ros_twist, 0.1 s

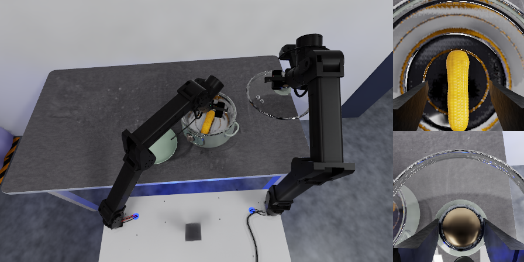R 343 -338 326, 53 -5 -85, -10 -100 0, 46. L 382 -87 153, 40 -21 -89, -39 -92 4, 65. Camera -145 -16 885, 51 -2 -86, -7 -100 -2

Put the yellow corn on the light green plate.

right_twist: {linear: {x: 0.000, y: 0.000, z: 0.000}, angular: {x: -0.05, y: -0.04, z: -0.06}}
right_gripper: {position: 0.000}
left_twist: {linear: {x: 0.014, y: -0.013, z: -0.109}, angular: {x: 0.11, y: 0.11, z: 0.00}}
left_gripper: {position: 0.059}
